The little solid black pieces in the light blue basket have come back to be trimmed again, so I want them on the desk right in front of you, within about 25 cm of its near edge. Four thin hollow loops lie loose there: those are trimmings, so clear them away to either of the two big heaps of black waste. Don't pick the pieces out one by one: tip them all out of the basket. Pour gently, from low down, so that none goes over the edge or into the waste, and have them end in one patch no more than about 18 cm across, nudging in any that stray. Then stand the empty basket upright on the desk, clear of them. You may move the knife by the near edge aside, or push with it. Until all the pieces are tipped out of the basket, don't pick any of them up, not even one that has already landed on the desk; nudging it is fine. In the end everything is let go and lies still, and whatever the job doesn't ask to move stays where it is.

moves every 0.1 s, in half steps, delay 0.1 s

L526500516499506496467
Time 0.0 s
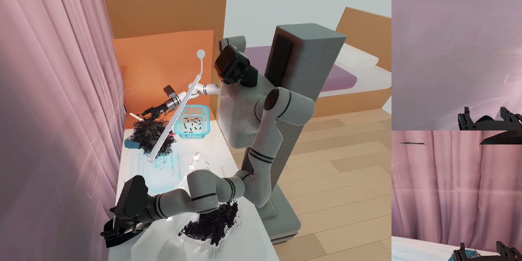C542 R427675474414527457455501590062e546636493 L435646315418557507507498600062e540628333

L552498532497512491467
L561500536498514490479
L537500520499508494495
L537502522499510494495
L554502533498514490500
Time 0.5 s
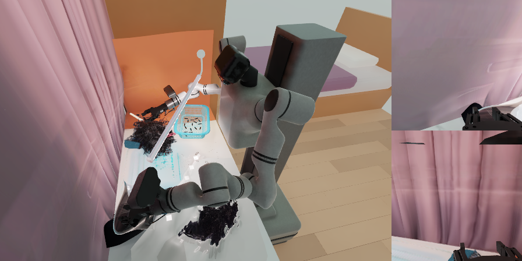C542 R427675474414527457455501590062e546636493 L446646322423562514516498599029e543629332

L561504536496516489500
L537502522497510493500
L537506524497508491500
L549508536498514490500
L556510543498516490500
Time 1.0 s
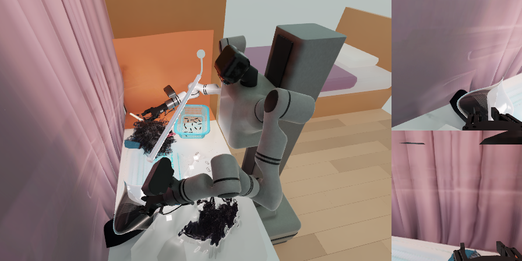C542 R427675474414527457455501590062e546636493 L459647332431569522529498596026e547629330

L535506524497510493500
L535512526497510493500
L545518537498514490500
L551522548498518488500
L532512529499510494500e520496489
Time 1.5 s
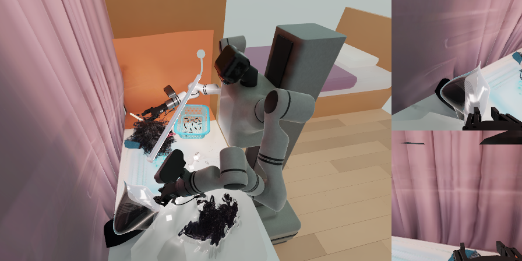C542 R427675474414527457455501590062e546636493 L471651341440575528541498591026e550629329

L530516529499510492500e522496487
L537524536496514489500
L543528547496518489500
L528518529499510494500
L526520530499510492500e518496491
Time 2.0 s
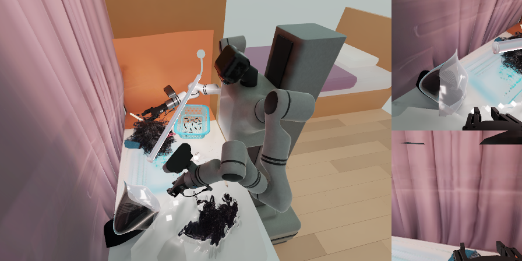C542 R427675474414527457455501590062e546636493 L479656350450580533551496586026e553630329

L534530544496514489500e518496489
L538532544496516489500
L522518526497510493500
L522520530497510493500
L532530543497514491500e509498497
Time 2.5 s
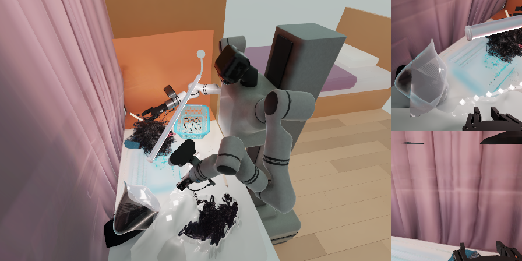C542 R427675474414527457455501590062e546636493 L487663360461585536560494580026e555630328

L538534552498518490500e509498495
L521518523497510493500
L520516525497508493500
L532526541496514489500
L538530552498518490500
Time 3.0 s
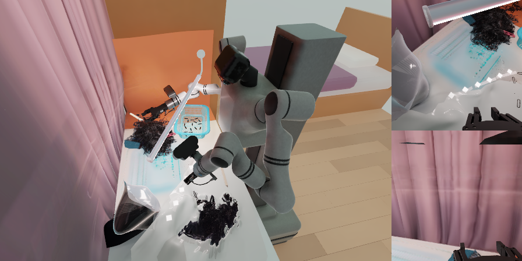C542 R427675474414527457455501590062e546636493 L496670371474589538570490571026e555630329

L521518532499510494500e499496494
L526516530499510494500e496494489
L535522536495514491500
L538522544496516489500
L521514532497510493500
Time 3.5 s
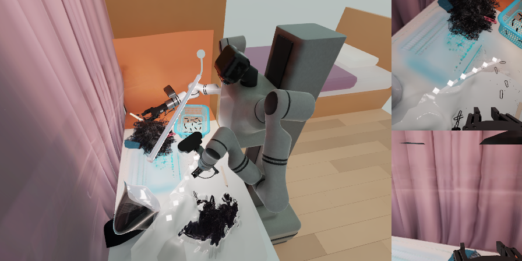C542 R427675474414527457455501590062e546636493 L505676381487592538577485562026e554631330

L518510525499508496500e491496495
L522512526499508496500e491494491
L519510519499508496500
L514508516499506496500
L512506514499504496500
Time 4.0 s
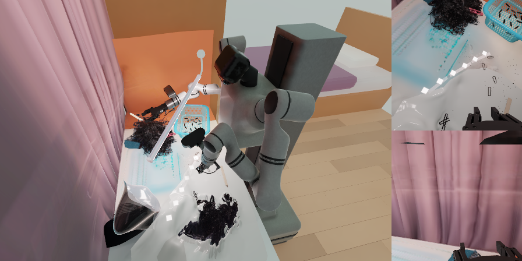C542 R427675474414527457455501590062e546636493 L510679387493592538580483557026e551631331

L510506512498504498500
L508506511e491492491
L508504511498504498500e490492488
L505504505
L507504507498504498500
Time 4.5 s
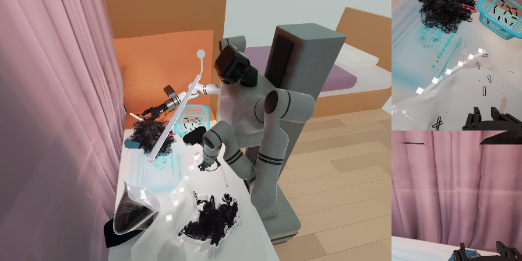C542 R427675474414527457455501590062e546636493 L512680390496593537582482554026e549630331

L505502505
hold
hold
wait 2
L509522522490496496500
L516542541479492493500
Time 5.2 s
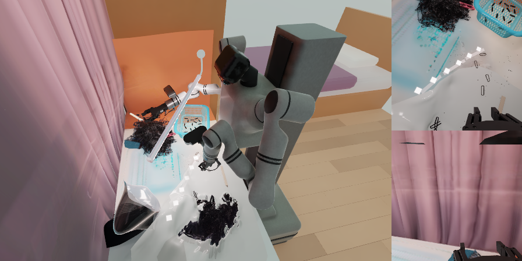C542 R427675474414527457455501590062e546636493 L515683391499595533581482556026e545631334

L512538550481496495500
L508534554477496494500e430498560
L507536558473492492500e418488574
L499524546480498497500
L500524551482498497500
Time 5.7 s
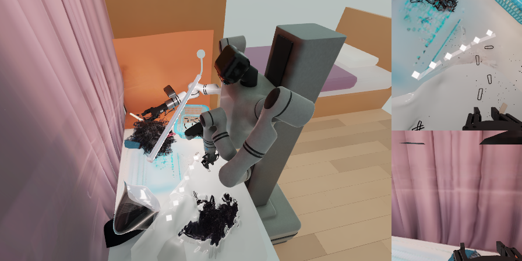C542 R427675474414527457455501590062e546636493 L518693404504599512576489564026e531630351

L500534555477496494500
L499530561481498495500e393426566
L493514531490502498500
L491514521492502501500
L495522521490498498500e453446543
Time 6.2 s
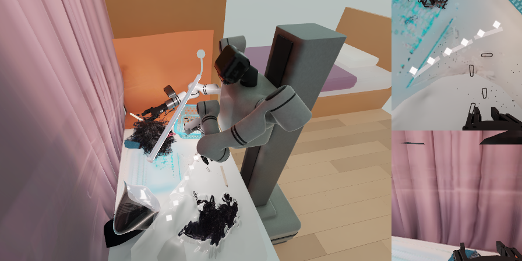C542 R427675474414527457455501590062e546636493 L518700413508600496573497568026e516620365

L496518528492500499500
L493514521494500499500
L495512517494500499500
L498510516
L496504510
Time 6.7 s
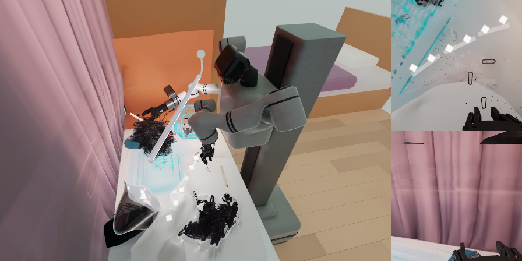C542 R427675474414527457455501590062e546636493 L517704418509599490572500569026e508609375

L499506504
L500512502e492480511
L500514502e492480513
L493512503
L496506501
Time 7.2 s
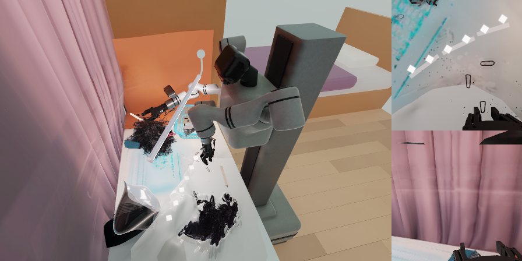C542 R427675474414527457455501590062e546636493 L517707418509599490573500569026e507606378

hold
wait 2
L500502502
L500504502
hold
hold
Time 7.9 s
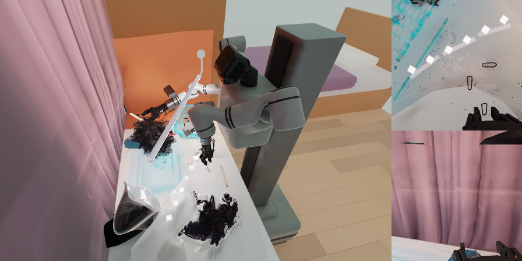C542 R427675474414527457455501590062e546636493 L517708419509599490573500569026e507606378

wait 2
L500502498
L500504500
hold
Le497492506
Le497492506
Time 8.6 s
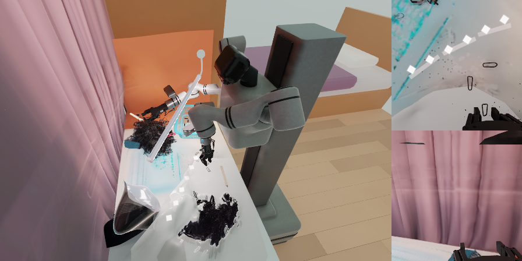C542 R427675474414527457455501590062e546636493 L517708419509599490573500569025e507606378

hold
L500502500
L500504500
L500504500
L500504500
L500504500
L500504500
L500504500
L500504500
L500504500
L500504500
L500504500
L500504500
L500504500
L500504500
L500504500
L498502502500500500494
L493500503500500500494
L495500503500500500490
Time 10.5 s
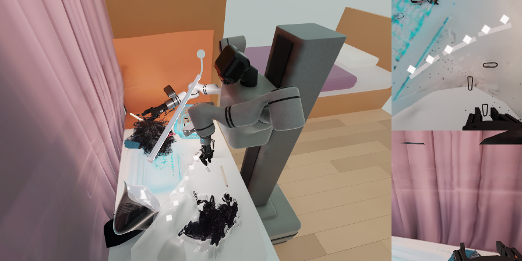C542 R427675474414527457455501590062e546636493 L517708418510599490572500569020e507605379

L497502504500500500492
L500502502500500500495e497488508
L500504500e497488508
L500502500500500500489
L500502500500500500489
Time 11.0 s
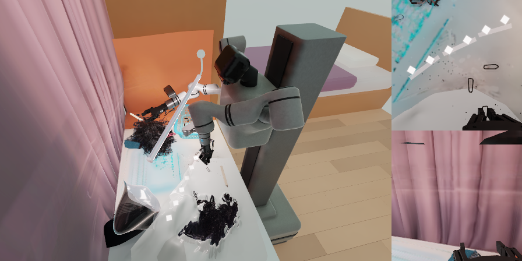C542 R427675474414527457455501590062e546636493 L516709419510599490572500569010e506603380

L500492500500500500491
L500484500500500500491
L497466508504500501491
L494452513510500504491
L493470507506500503491
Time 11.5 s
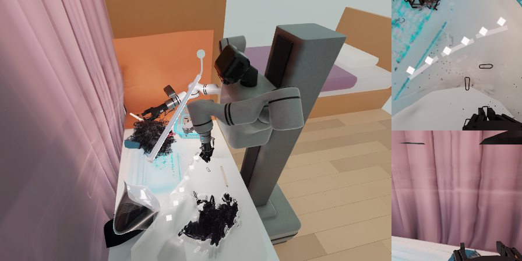C542 R427675474414527457455501590062e546636493 L517703421510599494572497569010e505601379

L490490498e494484499
L494498497e495490503
L496498499
hold
hold
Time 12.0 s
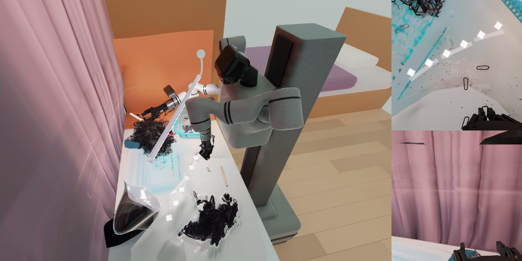C542 R427675474414527457455501590062e546636493 L516702421509599494572498569010e503598377

hold
L501494470496500499491
L503490440492502499491
L501488425488502500491
L499492455492500501491
L501490456492500501491
L503486440490500498491
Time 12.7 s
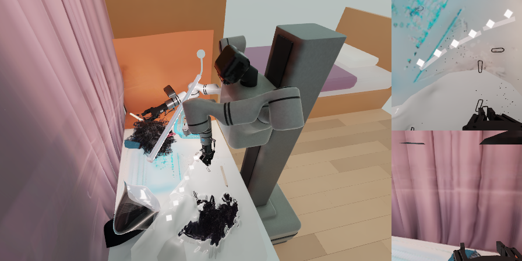C542 R427675474414527457455501590062e546636493 L517700409509599487573502568010e501596372

L501484427488502498491
L499488453494500501491
L499486455494500501491e499506467
L499482439490502498491e500508460
L501480427488502498491
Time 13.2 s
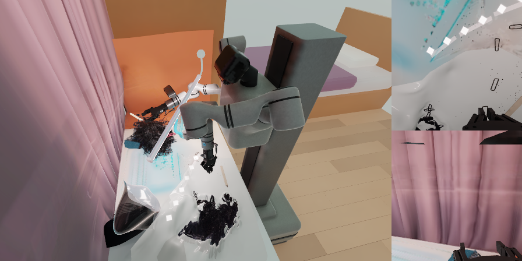C542 R427675474414527457455501590062e546636493 L518695392510597478574508567010e500594364

L499486457492500501491
L497486455492500501491
L499484439490502498491e504506460
L497482425488500500491e507510453
L499490455492500501491
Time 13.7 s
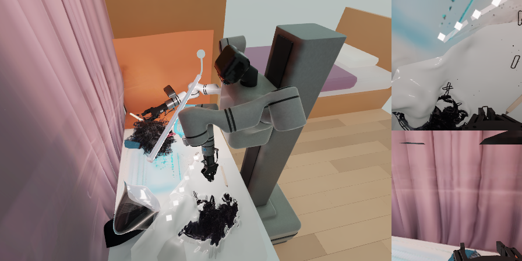C542 R427675474414527457455501590062e546636493 L518691377510595469575513565010e500594356

L495494455492500501491
L495496439490502498491
L495496424488502500491e514516452
L495498453494500501491e516524464
L499506455494500499491
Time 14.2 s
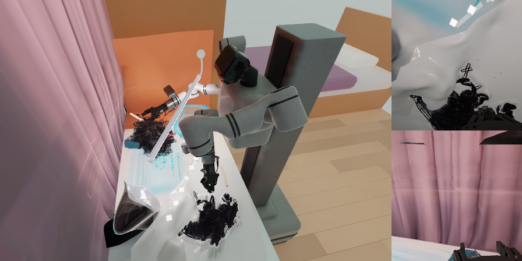C542 R427675474414527457455501590062e546636493 L517690363510592462576518563010e502595347

L495512441490500498491
L496512433490500500491
L495508457494500501491e523528467
L497510465494500499491e527536470
L502514464
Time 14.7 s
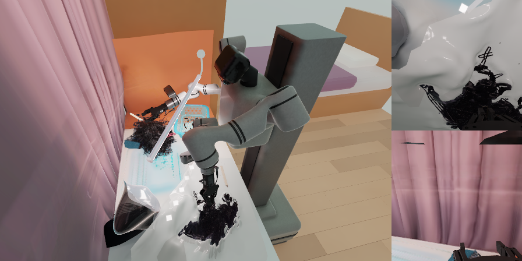C542 R427675474414527457455501590062e546636493 L516693351510589455576522561010e506599340

L501512466496500499491
L496508471496500501491
L497508477496500499491e521526483
L499506482e525532484
L504506484498500500491
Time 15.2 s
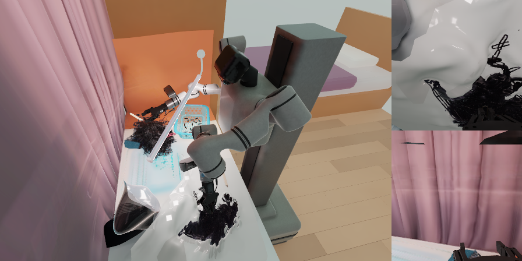C542 R427675474414527457455501590062e546636493 L515695344510587453576524560010e509603335

L500504488
L498504486498500500491
L500504490e515520494
L501502492498500502516e519524493
L505504495498500500516
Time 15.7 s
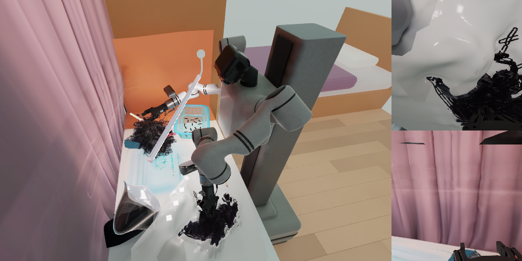C542 R427675474414527457455501590062e546636493 L515696340510587451576525560012e513606333

L502502498500500500513
hold
hold
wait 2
L500490528506500501500
L499478557510500500500
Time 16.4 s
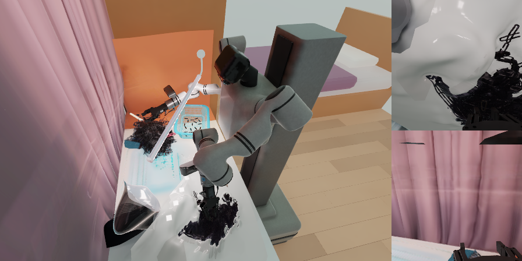C542 R427675474414527457455501590062e546636493 L516696342509587452576525560025e513607334

L500474569510500500500
L499484544506500499500
L501490547508502499500
L501490561510500502500
L501490575512500502500
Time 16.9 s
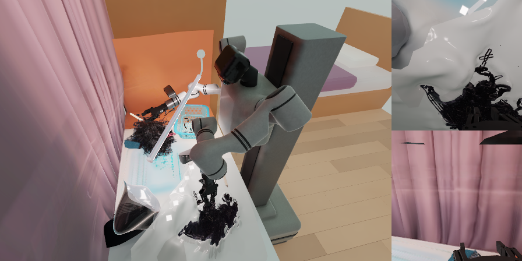C542 R427675474414527457455501590062e546636493 L515691357509591460575520563025e511607339

L503492549508502499500
L503502547508502499500
L501508561510498502500
L500510577512498502500
L500508551508500499500
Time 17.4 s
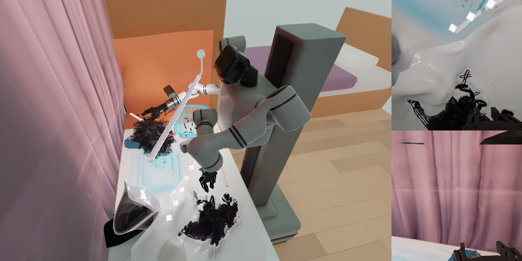C542 R427675474414527457455501590062e546636493 L515692372509594468574515566025e509609346

L499512548508502499500
L495518560510500502500
L497522574514500502500
L501514549508500501500
L497514548508498501500e492494527
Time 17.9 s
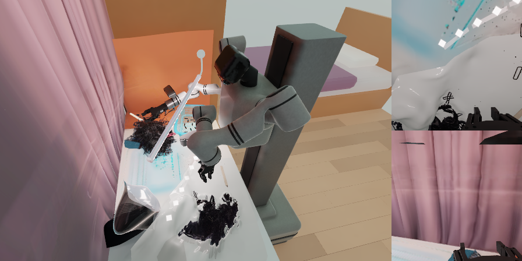C542 R427675474414527457455501590062e546636493 L514696386508597476574510567025e509611354

L491518561510498502500e491492533
L489518571512500502500
L497512548508500501500
L493508547508500501500
L487510561510498502500
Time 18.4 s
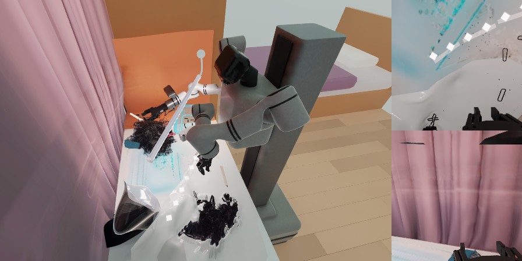C542 R427675474414527457455501590062e546636493 L511699399507598484572506569025e508611361

L485510571512500504500e492484539
L492506549508500501500e487478530
L490502537506500501500
L489502535506500503500
L492500537
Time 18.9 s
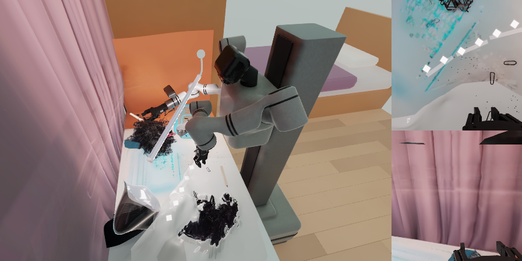C542 R427675474414527457455501590062e546636493 L508701412505600492571503571025e506608368

L495500530504500501500e493482521
L496500524e490478515
L494500515502500500500
L494500513
L498500516504500501500
